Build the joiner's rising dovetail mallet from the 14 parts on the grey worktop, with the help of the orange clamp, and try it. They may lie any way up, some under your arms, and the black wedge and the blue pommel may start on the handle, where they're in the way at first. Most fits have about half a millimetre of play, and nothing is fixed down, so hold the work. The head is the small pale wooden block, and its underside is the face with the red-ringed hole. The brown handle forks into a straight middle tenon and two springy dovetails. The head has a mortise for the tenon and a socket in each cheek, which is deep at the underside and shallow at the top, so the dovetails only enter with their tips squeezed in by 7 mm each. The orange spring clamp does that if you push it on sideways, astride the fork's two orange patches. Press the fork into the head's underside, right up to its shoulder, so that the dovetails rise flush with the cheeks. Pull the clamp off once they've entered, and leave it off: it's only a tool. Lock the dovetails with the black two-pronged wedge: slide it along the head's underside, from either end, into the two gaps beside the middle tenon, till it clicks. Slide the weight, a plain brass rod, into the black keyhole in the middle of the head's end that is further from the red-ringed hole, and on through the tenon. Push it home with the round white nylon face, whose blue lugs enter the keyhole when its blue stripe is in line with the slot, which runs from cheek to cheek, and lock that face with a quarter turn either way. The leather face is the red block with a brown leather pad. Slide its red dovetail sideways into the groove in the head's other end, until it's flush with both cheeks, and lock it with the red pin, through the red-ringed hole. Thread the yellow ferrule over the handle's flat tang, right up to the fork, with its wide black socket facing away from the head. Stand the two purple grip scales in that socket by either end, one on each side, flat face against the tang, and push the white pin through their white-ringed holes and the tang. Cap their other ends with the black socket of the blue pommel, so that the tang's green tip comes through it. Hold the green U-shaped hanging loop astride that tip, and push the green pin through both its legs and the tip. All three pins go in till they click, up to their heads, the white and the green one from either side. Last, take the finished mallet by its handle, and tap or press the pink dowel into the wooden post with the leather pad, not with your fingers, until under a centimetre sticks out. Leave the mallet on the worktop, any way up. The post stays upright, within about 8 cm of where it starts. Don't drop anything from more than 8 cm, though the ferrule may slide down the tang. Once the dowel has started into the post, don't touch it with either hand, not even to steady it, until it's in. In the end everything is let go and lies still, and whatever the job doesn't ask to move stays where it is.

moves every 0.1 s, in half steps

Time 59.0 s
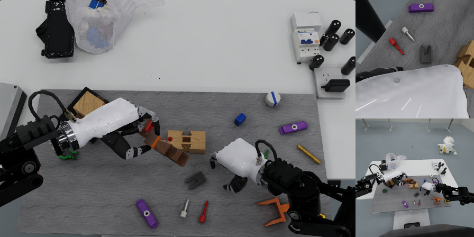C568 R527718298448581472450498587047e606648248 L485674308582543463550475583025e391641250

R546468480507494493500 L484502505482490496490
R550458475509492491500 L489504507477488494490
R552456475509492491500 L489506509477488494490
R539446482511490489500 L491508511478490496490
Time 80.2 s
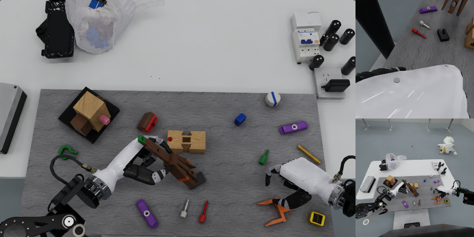C568 R557718289426562474467500594033e618634229 L494692302600506500499510600026e395651249

R543522486505488486500
R543522484507486485500
R543522484507488485500
R529516489503492490500
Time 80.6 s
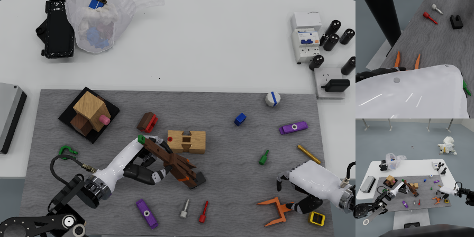C568 R564721287435570472459499591033e619633228 L494692302600506500499510600026e395651249

R523512490501494494500
R521512490503492494500
R521512490501494492500
R517510492501496494500
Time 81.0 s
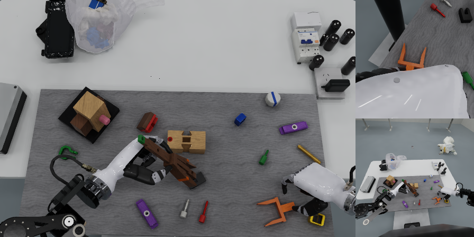C568 R569723285440574470455499589033e619632227 L494692302600506500499510600026e395651249

R515508493502496496500
R515508493502496496500
R515508493500496496500
R513508493500494496500
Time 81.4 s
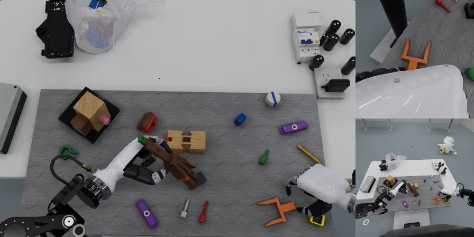C568 R572725284443576470452499588033e619632227 L494692302600506500499510600026e395651249

R509506493
R502502496
hold
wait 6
R496516496
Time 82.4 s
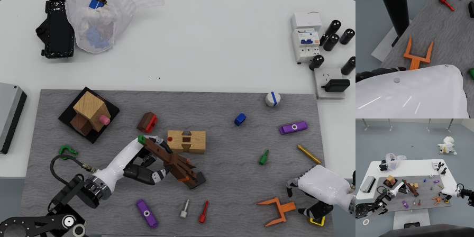C568 R572725284444577469451500587033e619632227 L494692302600506500499510600026e395651249

R493528495
R491532493
R494520497
R494516497
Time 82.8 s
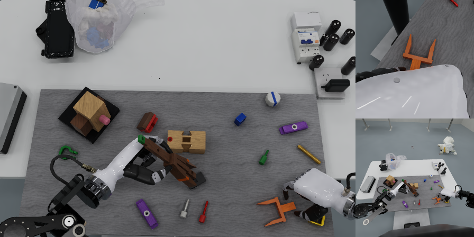C568 R571730283444577469451500587033e618635228 L494692302600506500499510600026e395651249

R494514499
R494516497
R494516497
R496512496
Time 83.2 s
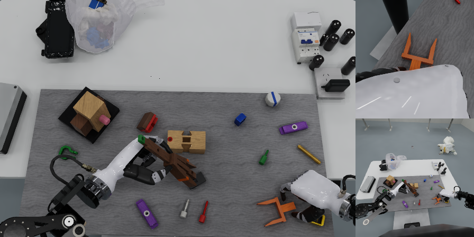C568 R570733283444577469451500587033e618637229 L494692302600506500499510600026e395651249

R496510498
R498512498
R498510498500500500468
R498506498500500500468
